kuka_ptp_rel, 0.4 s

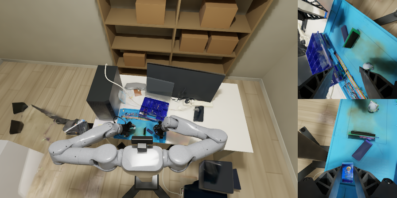R joints -17 -22 -8 -128 32 40 38, 266 -86 79, 2 42 -91, 100 5 4, 17. L joints 21 -3 10 -137 23 -3 -26, 299 103 121, 36 -60 -71, -40 59 -70, 44. Camera -170 -42 1329, 52 1 -85, 1 -100 -1

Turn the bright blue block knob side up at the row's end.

R: PTP_REL {A1 11.70, A2 -16.68, A3 -15.96, A4 2.48, A5 22.26, A6 17.57, A7 -23.23}
R: GRIP(0.0)
L: PTP_REL {A1 -5.57, A2 -12.63, A3 -4.39, A4 3.46, A5 -12.78, A6 13.79, A7 -21.83}
L: GRIP(44.5)
